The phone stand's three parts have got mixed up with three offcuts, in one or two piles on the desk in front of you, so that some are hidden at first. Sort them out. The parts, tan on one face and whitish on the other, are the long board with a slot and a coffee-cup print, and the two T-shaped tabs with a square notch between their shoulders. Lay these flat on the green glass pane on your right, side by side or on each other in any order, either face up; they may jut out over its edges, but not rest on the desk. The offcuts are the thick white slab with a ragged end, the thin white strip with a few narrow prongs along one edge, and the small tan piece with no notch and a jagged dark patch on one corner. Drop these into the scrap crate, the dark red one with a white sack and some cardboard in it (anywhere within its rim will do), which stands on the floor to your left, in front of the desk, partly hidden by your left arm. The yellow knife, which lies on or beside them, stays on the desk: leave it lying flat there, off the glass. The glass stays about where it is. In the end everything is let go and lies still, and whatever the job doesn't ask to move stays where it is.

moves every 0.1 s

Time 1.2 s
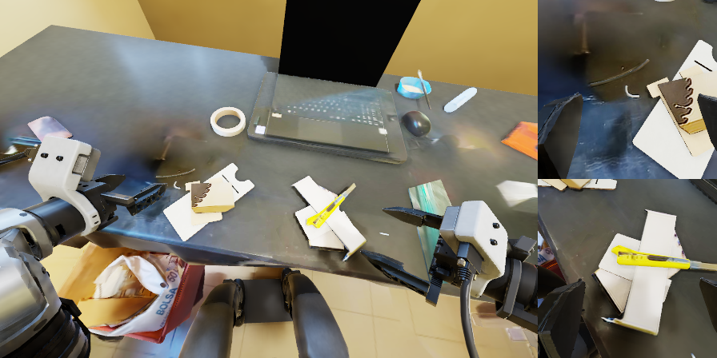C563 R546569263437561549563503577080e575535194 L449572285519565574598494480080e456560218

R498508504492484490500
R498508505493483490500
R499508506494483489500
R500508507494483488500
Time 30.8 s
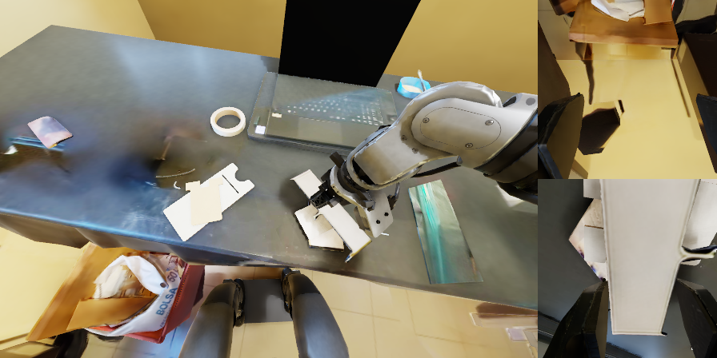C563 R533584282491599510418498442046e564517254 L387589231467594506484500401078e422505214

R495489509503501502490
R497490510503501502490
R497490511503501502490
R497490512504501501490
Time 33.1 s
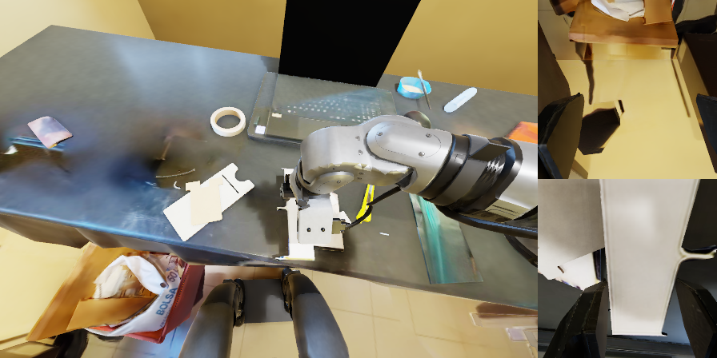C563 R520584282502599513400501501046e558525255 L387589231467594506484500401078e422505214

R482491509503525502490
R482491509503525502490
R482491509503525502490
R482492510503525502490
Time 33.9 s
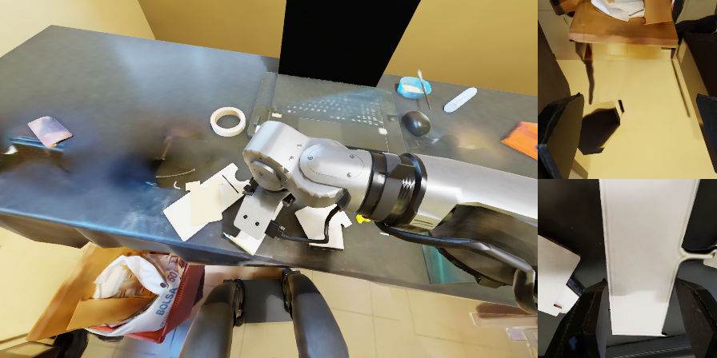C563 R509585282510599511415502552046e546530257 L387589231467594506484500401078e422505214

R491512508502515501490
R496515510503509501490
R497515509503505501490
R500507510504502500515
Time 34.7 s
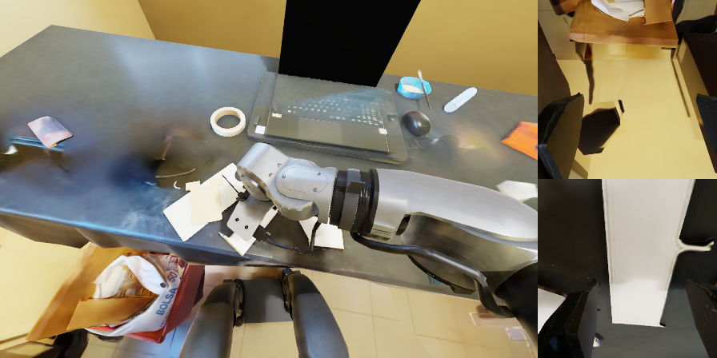C563 R508593282511599510420503560059e542533256 L387589231467594506484500401078e422505214

R498492510503501501500
R497492509503501501500
R497482509503501501520
R496473509503501501520
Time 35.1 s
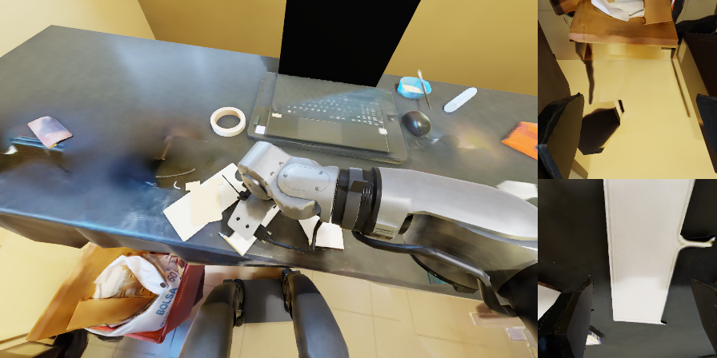C563 R508593282511599510420503560068e542532257 L387589231467594506484500401078e422505214

R496462509503501502511
R495458509503501502500
R495468508502501502500e502479509
R494481507502500502500e499484506
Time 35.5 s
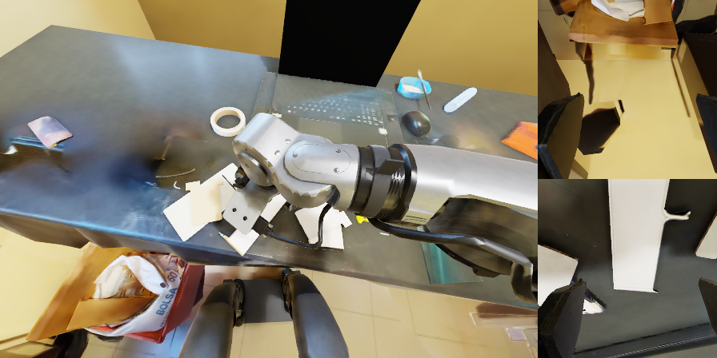C563 R508582283511599511420503560079e544527259 L387589231467594506484500401078e422505214

R497490506
R497493506
R496491508503501502500
R496491509503501502500
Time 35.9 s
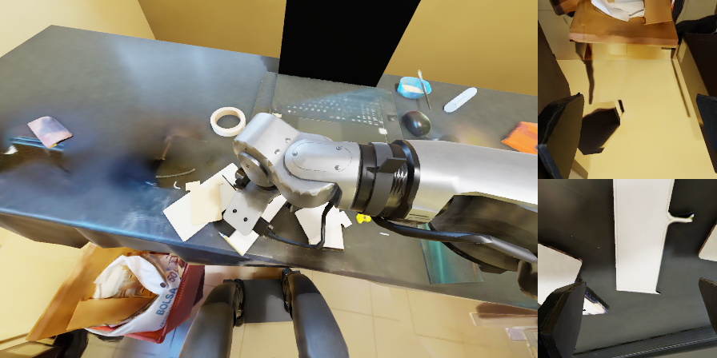C563 R508583282512599510420504560079e544526259 L387589231467594506484500401078e422505214

R496491509503501502500
R496491509503501502500
R496491509503501502500
R496491509503501501500
R496491509503501501500
R497493507503501501500
R497493506503501502500
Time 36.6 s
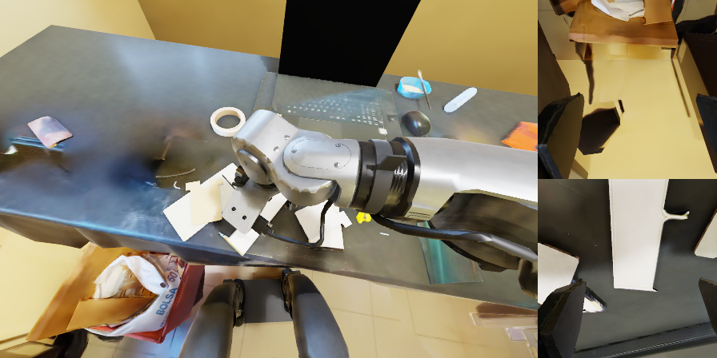C563 R508582283511599510420503560079e544526260 L387589231467594506484500401078e422505214

R497493506502501502500
R498494506
R498494506
R498494506
R498494506
R509496502500506503500
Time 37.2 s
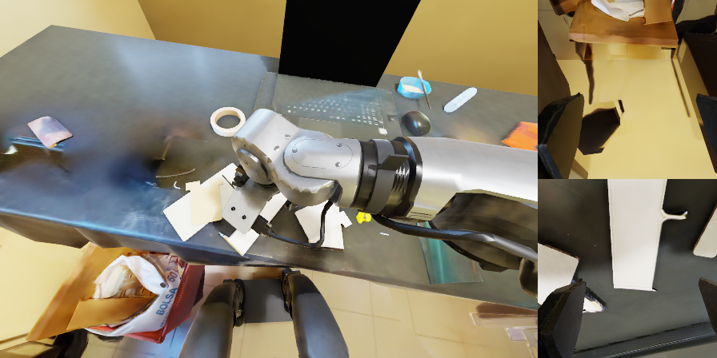C563 R508582283511599511421502561079e545526259 L387589231467594506484500401078e422505214

R518498499497511505500
R527501494494515508500
R527502490493515509500
R526501490493515511500e533494489
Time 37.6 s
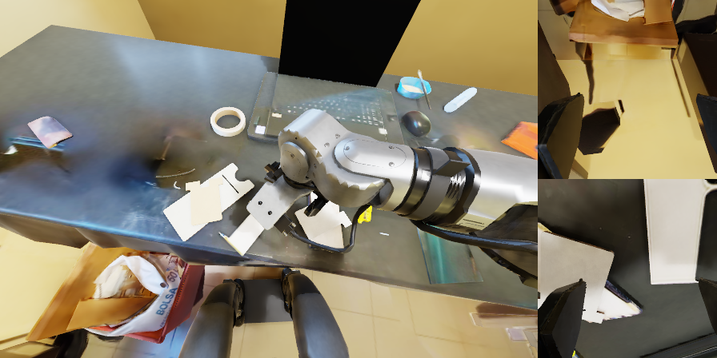C563 R517583281506600502431503572079e554527257 L387589231467594506484500401078e422505214

R525500491494515511500e531492488
R515500493495510508500
R512501493496509507500
R511500496497508507500
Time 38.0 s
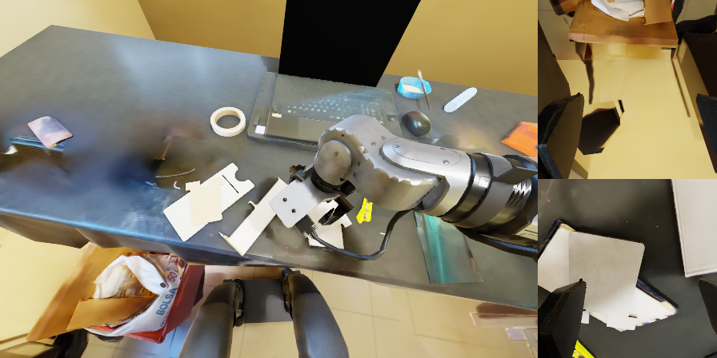C563 R526584277496600495444502583079e563525252 L387589231467594506484500401078e422505214

R516500496498509507500
R509499498499506506500
R507498499499505505500
R506498500499505504500
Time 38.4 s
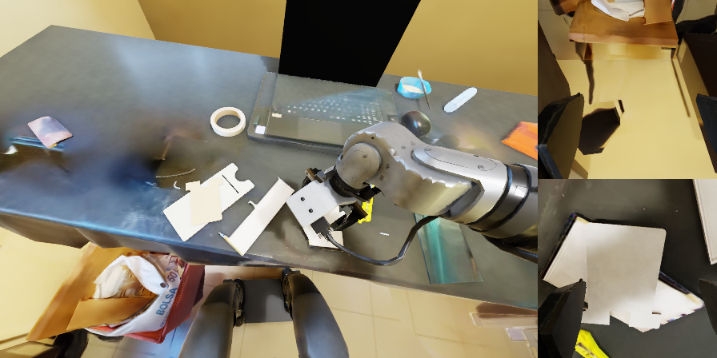C563 R530585275491599492450502587079e568525249 L387589231467594506484500401078e422505214

R508498500499505504500
R507498500500505504500
R506499500500504504500
R506499500500504503500
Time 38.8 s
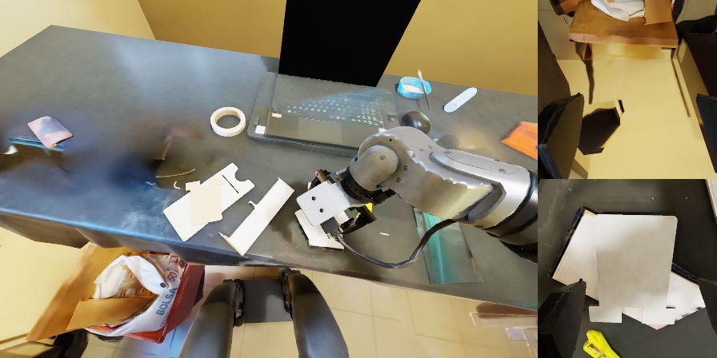C563 R533586274486599491455502589079e570525246 L387589231467594506484500401078e422505214

R505498501500503503500
R504498502500503502500
R501498503
R500498503
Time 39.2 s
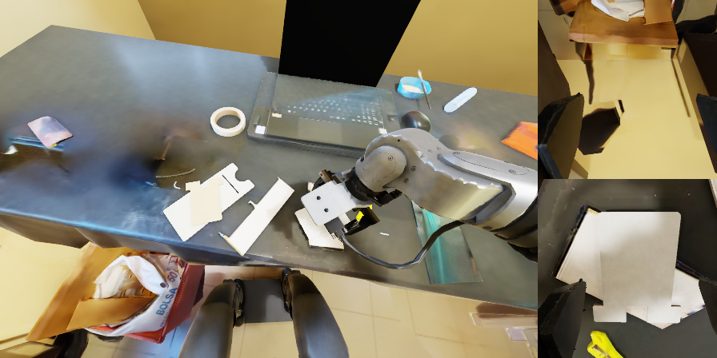C563 R534586274484598491457502590079e571524245 L387589231467594506484500401078e422505214

R500498503
R500498502
R500498502
R500498502
R500498503
R500498502
R500499502
R500499502
R500499502
R501499502
R500499502
R501499502
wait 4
R505507502
R511515503
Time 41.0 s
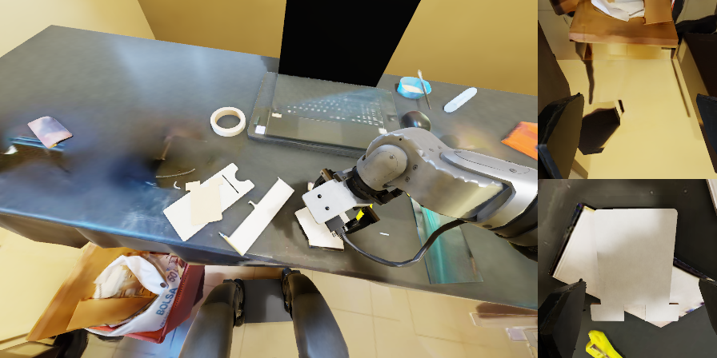C563 R535586275483598491458501591079e572525245 L387588231467594506484500401078e422505214

R511518503
R507518501
R503516501
R502516500
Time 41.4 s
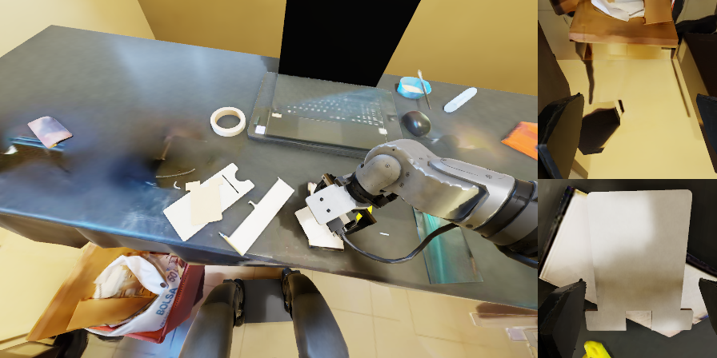C563 R537591275482598491459501591079e571527245 L387588231467594506484500401078e422505214

R502510500501500499474
R502506499500500499474
R503504498499500498485
R503504498499500498490
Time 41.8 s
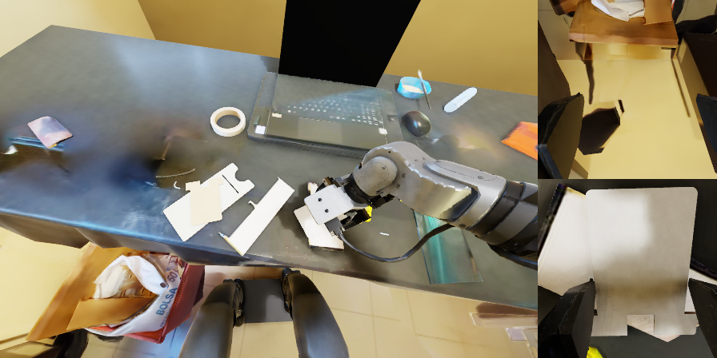C563 R537593276482598492459500591064e571528245 L387588231467594506484500401078e422505214

R502504497499500498490
R502504497500500498490
R502498497
R503492497
R504485497
R503479498
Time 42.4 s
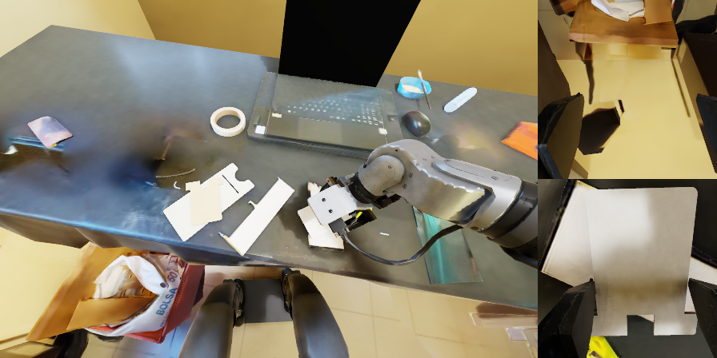C563 R538591275484598492460501591064e572526244 L387588231467594506484500401078e422505214

R506475499
R508474497
R506482498
R500491499
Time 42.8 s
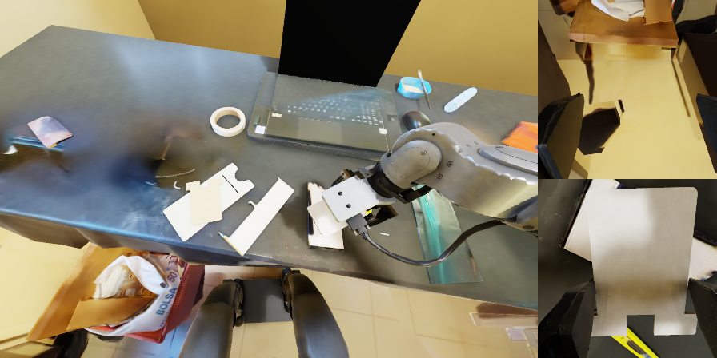C563 R542583275485599493460501592064e575521242 L387588231467594506484500401078e422505214

R497497500
R498498500
R498498500
R499498500
R499499501
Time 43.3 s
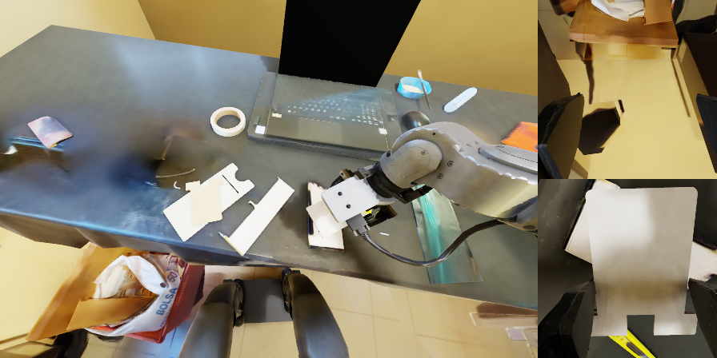C563 R541583274484598492459501591064e575521242 L387588231467594506484500401078e422504214

hold
R512499498500506500490 L511496506499496497500
R524498496500513500490 L523493512499493494500
R534498493500518501490 L534491518500490491500
R534498493500520501490 L537491519500488490500
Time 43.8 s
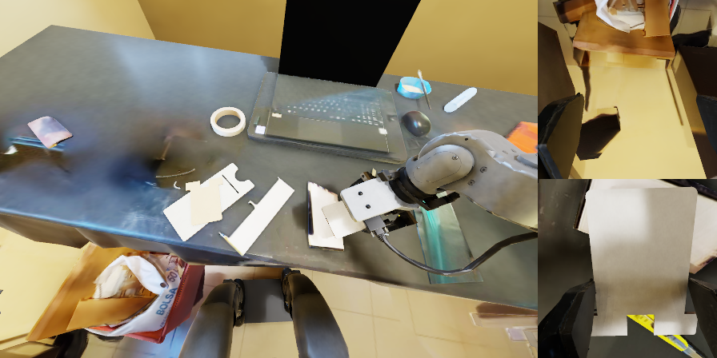C563 R551583272484598494474502597064e579518237 L394586235472596502492499400078e423502215

R536498494500521501490 L538491520500487489500
R535497494501521501490 L539490520500488489500
R538498494501522501490 L540490521501488489500
R538498494501522500490 L541491521502488489500
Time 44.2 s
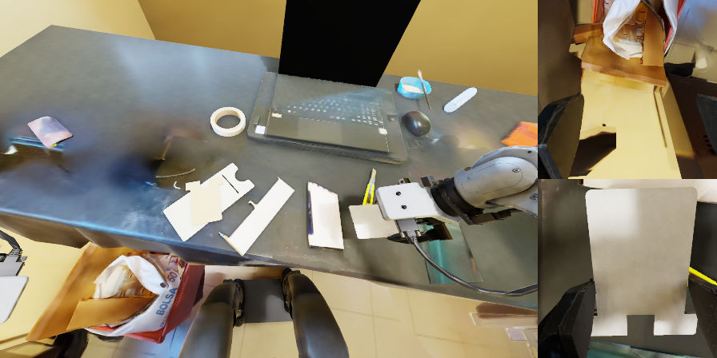C563 R564582269482598498499502600064e583514230 L407583241484599498507499400078e424499216

R538499495501522501490 L541492521502488489500
R539499495501522500490 L541492521502489490500
R541499494501522500490 L542493521503489490500
R542499494500522500490 L544496520503489489500
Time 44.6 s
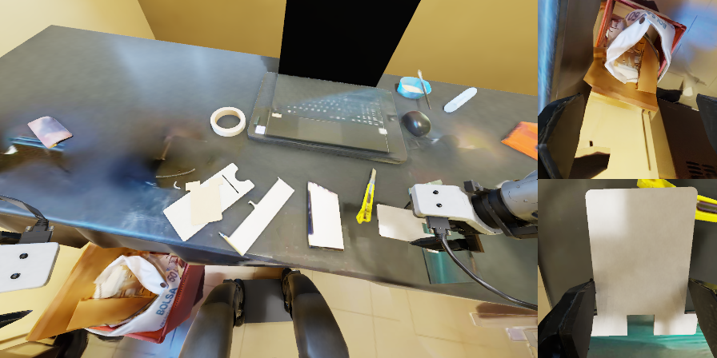C563 R576583266482598503525501597064e584511226 L419580247495600498521499402078e424500216

R542500493500523500490 L544496519503489490500
R543500493500523500490 L544497519504490490500
R544500492500523499490 L544496519504490491500
R545500492500523499490 L544497519504490491500
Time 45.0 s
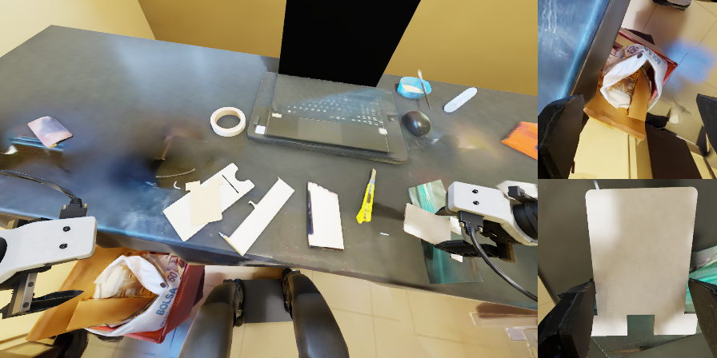C563 R590583265483598508549501587064e584511224 L433580252506600500534498406078e422507216

R544503491500522499490 L543498518504491491500
R542505490500522499490 L542498517505491492500
R534511491499517499490 L542499516505491493500
R525516492499512499490e497524503 L543500515505491493500
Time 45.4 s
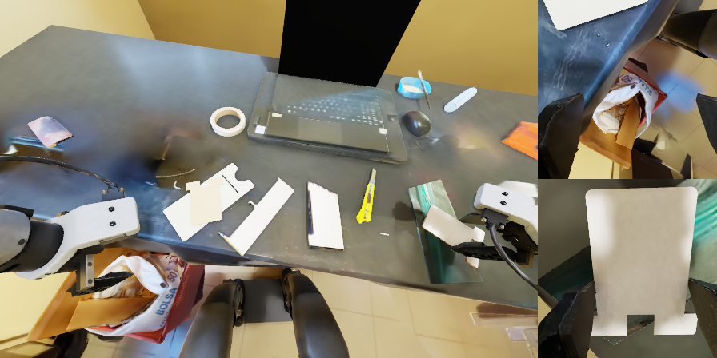C563 R601585263485598512566501575064e584515225 L446581256514599504544498410078e422517219

R516520493499506499490e496525504 L541500515505491494500
R514519494499503497490 L540500514505492494500
R513510493498501496516 L539500515506492494500
R508505493497500497516 L540500515507492494500
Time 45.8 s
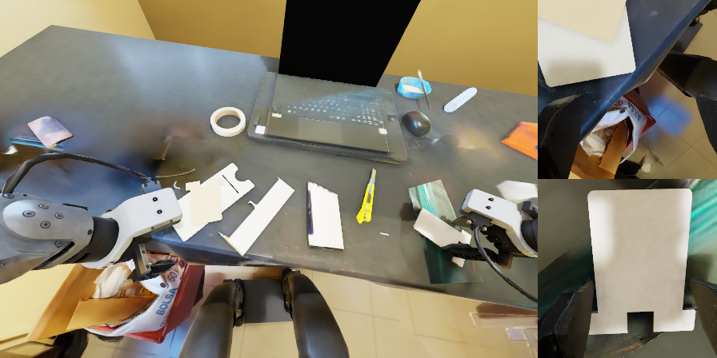C563 R603592263484598514570501571072e583522226 L462584260522597510555496417078e427531227

R508491493497500497512 L540499516508491494500
R506481494498501498500 L539498517508491494500
R505471494 L541498515506491493500
R502468495 L546499514506492492500
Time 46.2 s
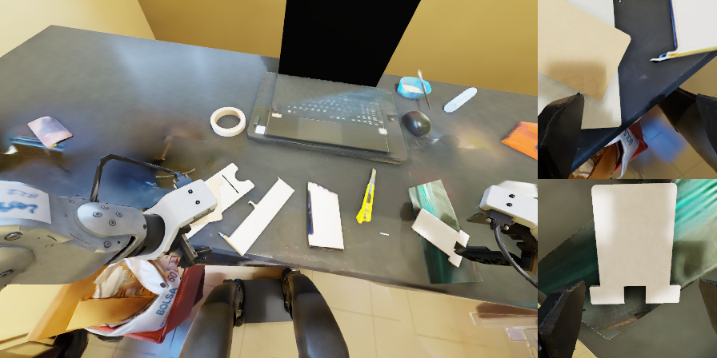C563 R605585262487598513570500572079e584517224 L475586265524595520565499424078e435541232

R501479496 L546499513506493492500
R499493496 L542498514507493493500
R501500496 L530496512506495494500
R503500495 L527495511506495494500e508501508
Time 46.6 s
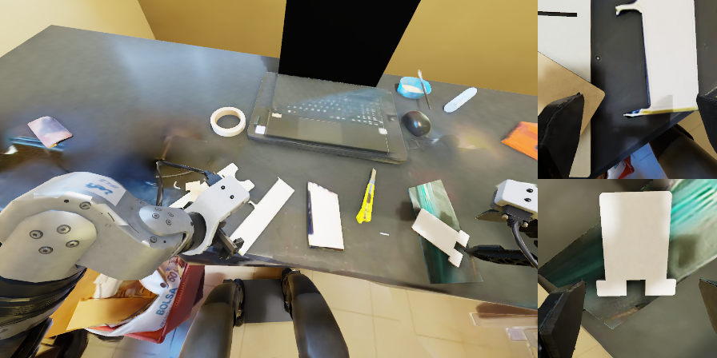C563 R604581263486598513570501572079e585514223 L486587269527593527571499430078e443547235

R503500496 L526496510506496495500e506498509
R505499495 L532496508505497494500
R505499495 L526495507504498495500
R505499495 L523493507504499495500
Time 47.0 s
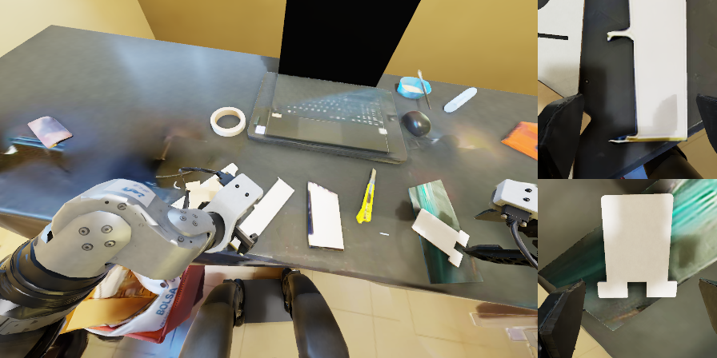C563 R603581263485598513570501572079e585514223 L492589270527591531575500434078e445548236

R505499495 L520493507505499496500e504497508
R506499495 L521492507505499495500e504496508
R506499495 L519493506504499496500
R506500495498501498500 L520493504503500495500
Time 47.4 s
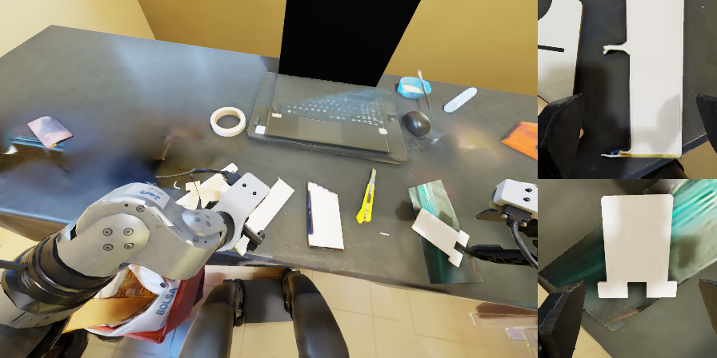C563 R603581263485598513570501572079e585514223 L495589272527590534577501437078e446547238

R506500495 L520492505504500495500
R506500495 L518491506504500495500
R506500494498501498500 L516491507504500496500
R505500494 L513491505504501497500
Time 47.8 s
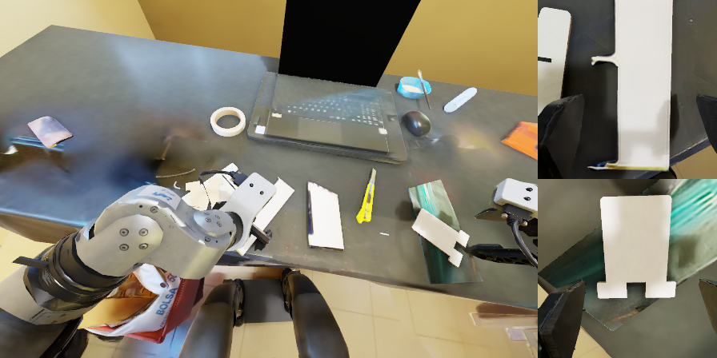C563 R603581263485598514570501572079e585514223 L498590272528590535579499438078e448548238

R505500494 L511491504504502497500
R506500494498501498500 L511490504504502497500
R506500494498501498500 L511490504503502496500
R506500494498501498500 L511490503503502496500
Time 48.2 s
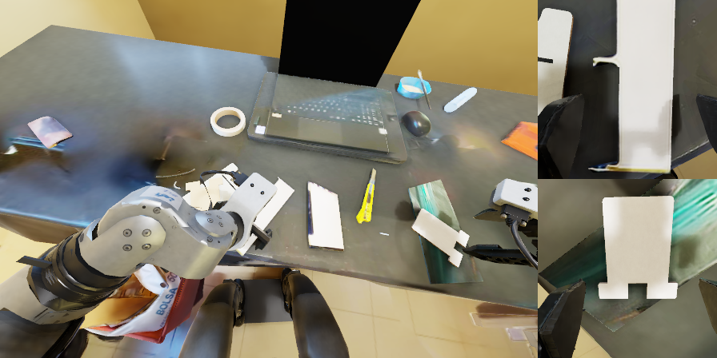C563 R603581263485598513569501572079e585514223 L498590272527590535579500438078e448549238

R506500494498501498500 L511490503503502496500
R506500494498501498500 L511489504503502497500
R506500494498501498500 L511490503503502497500
R506500495 L510490504503502497500
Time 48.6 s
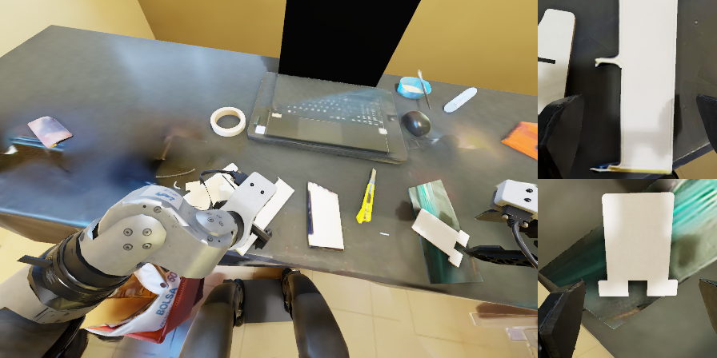C563 R603581262485598513569501572079e585513223 L498590273527590536579501439078e449549238

R504500496 L511490503503502496500
R503500498 L511490503503503496500
L511490503503503496500
L511490503503502496500
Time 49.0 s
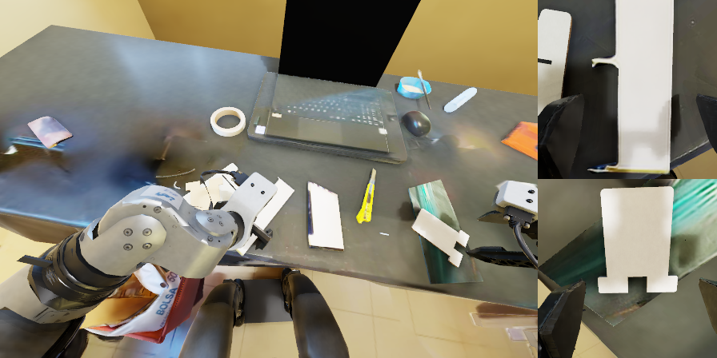C563 R604581262486598512570501571079e585513223 L498590272528590535579500438078e449549238

L510489503503502497500
L510489503503502497500
L511490503503502496500
L511490503503502496500
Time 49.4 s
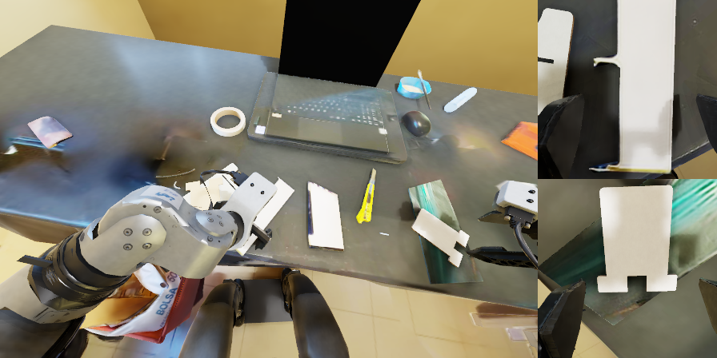C563 R604581262486598512570501571079e585513223 L498590272527590535579500438078e449549238

L511489504504502496500
L511489503504502496500
L511490503503502496500
L510490503503502497500
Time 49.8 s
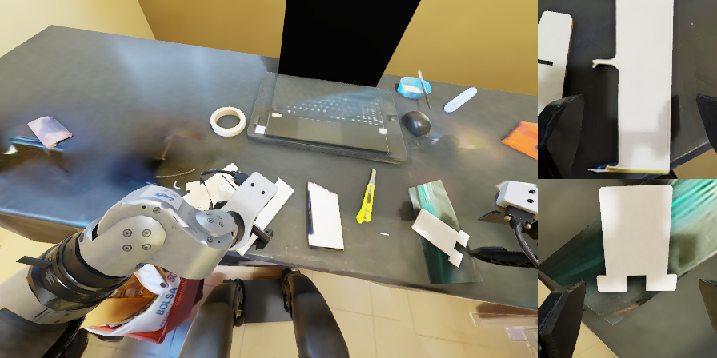C563 R604581262487598512570501571079e585513223 L498590272528589536579500438078e449549238

L510491503503502497500
L510491503503502497500
L513496503503501497481
L517502503503501496481
L517505504503501496489
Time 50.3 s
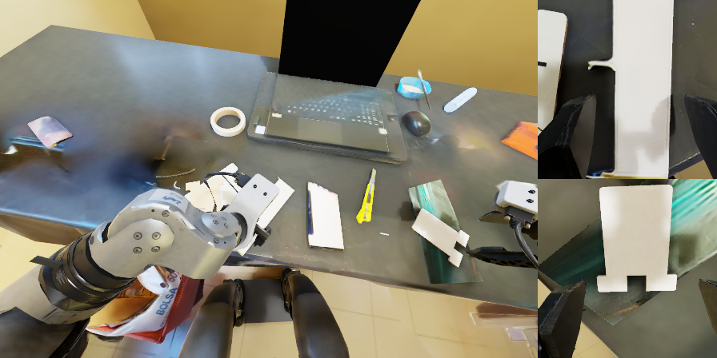C563 R604581262487598512570501571079e585513223 L499592273527589536579500439061e449549238

L514505503503501497500
L511503503503501497500
L511503502502502496500
L511498503503502496473
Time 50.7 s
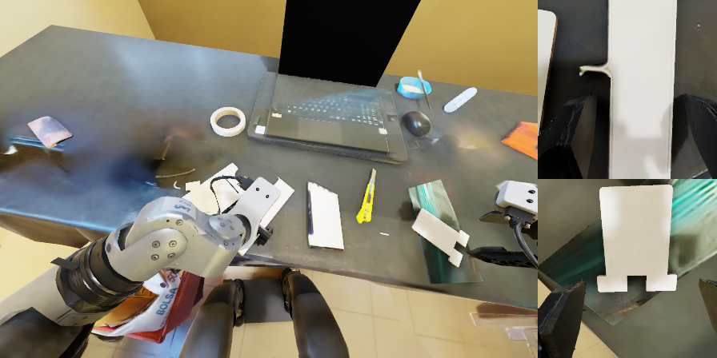C563 R604581262486598512570501571079e585513223 L500595274528588538580500440055e450550237

L509498501501502498473
L508498498500503499484
L508498497500503499489
L508497497500503498489
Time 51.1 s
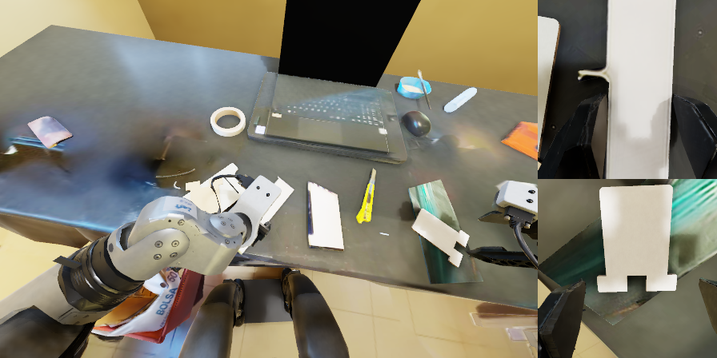C563 R604581262486598512570501571079e585513223 L501595274528588538580501440045e450550237

L508497496500503498489
L508491496500503498490
L507484496
L505475496500503498490
L505467499502502497490
L502462500503502496490
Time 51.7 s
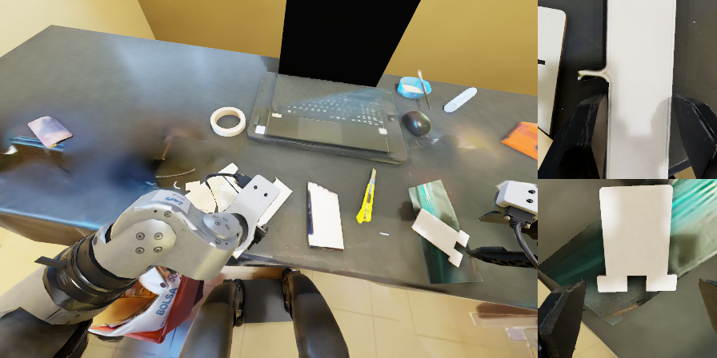C563 R604581262486598512570501571079e585513223 L499590272526590536580501439045e450549238

L499460499503502496490
L502469499503502496490
L508479500503503495490
L510487502503503495490
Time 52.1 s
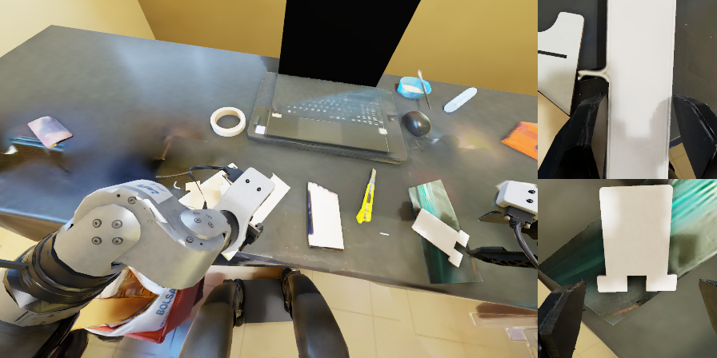C563 R604581262486598512570501571079e585513223 L497584271527589536579500439045e448548238

L509488503503502496490
L508489504503502497490
L508490503503502497490
L509490503503502497490
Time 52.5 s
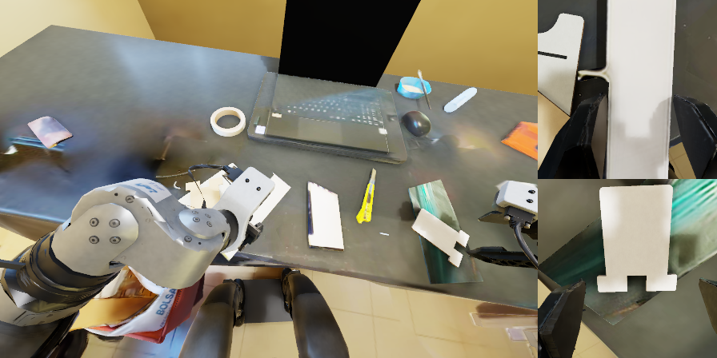C563 R604581262486598512570501571079e585513223 L497584271527589536579500439045e448548238

L509490503503502497490
L509490503503502497490
L509490503503502496490
L509490503503502496490
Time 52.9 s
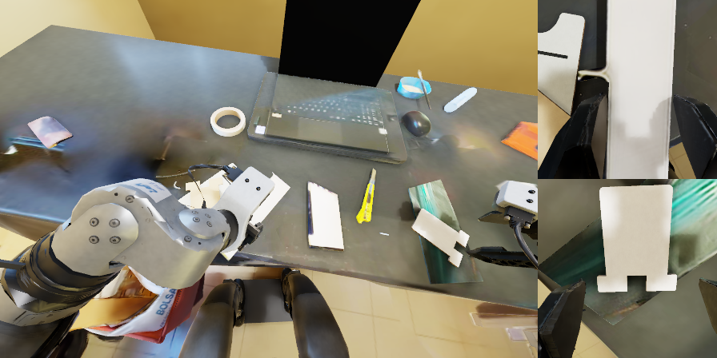C563 R604581262486598512570501571079e585513223 L497584271527589536579500439045e448548238

L509490503503502496490
L508490504504502497490
L508490504504502497490
R487499502503505503500 L495490502502505499490
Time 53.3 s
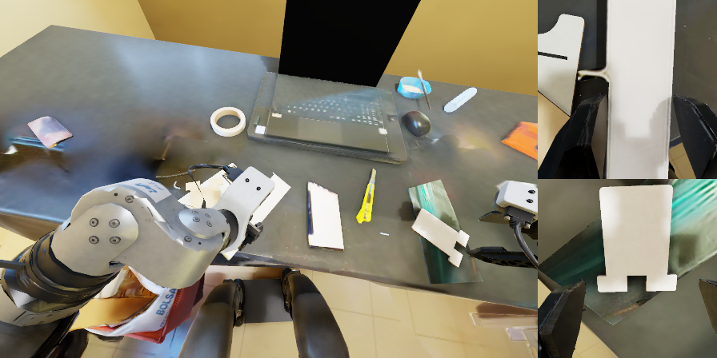C563 R604581261487598512570501571079e585513223 L496584271527589536579500439045e447547238

R474499505506510506500 L482490500499507500490
R461498509509514509500 L472489499498510501490
R456497514511515510500 L473487498497512500490e473474500
R455497513511515509500 L470488500498512501490e473471499
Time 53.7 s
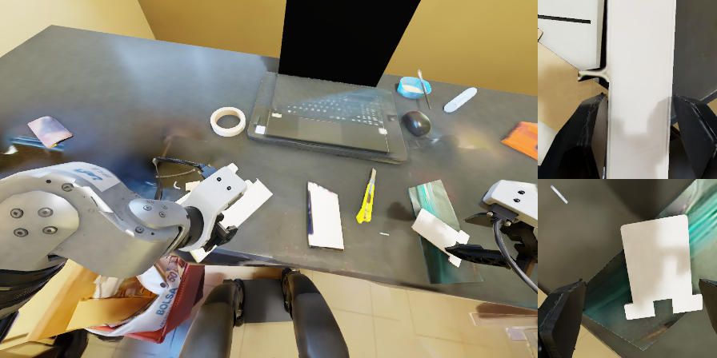C563 R594581263483596523580500559079e585507220 L483583270526593527574499432045e439541237

R454497513511515509500 L468490500498512502490
R454498513511516508500 L472492497498513502490
R454499512510516507500 L469490501499512503490
R455500511508516506500 L467490502500511504490
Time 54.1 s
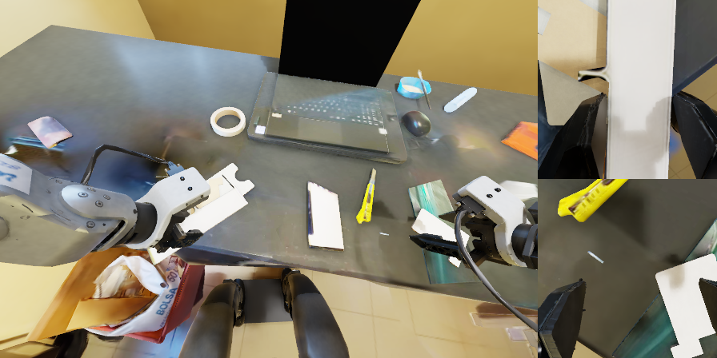C563 R580581267483591537590500543079e585504218 L469582267523596517566497425045e430531234

R456501510507516505500 L468492502500512504490e483464490
R456503508506516504500 L470493501499513503490e487467489
R455503507505515504500 L470494501499513503490
R457503507504515502500 L471496500498513503490
